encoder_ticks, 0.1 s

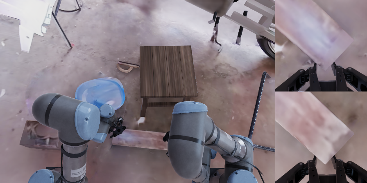R joints -12 -135 -158 25 87 40, 200 -201 59, 7 4 -100, 62 -79 1, 43. L joints -108 -127 -136 -10 87 124, 326 166 58, -6 -4 -100, -62 79 1, 42. Camera 0 3 1381, 41 1 -91, 1 -100 -1
1911,515,249,2338,3036,2498,43,824,601,499,1939,3032,3460,42

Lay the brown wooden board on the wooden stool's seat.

1889,700,215,2201,3037,2472,3,801,696,513,1836,3024,3433,2
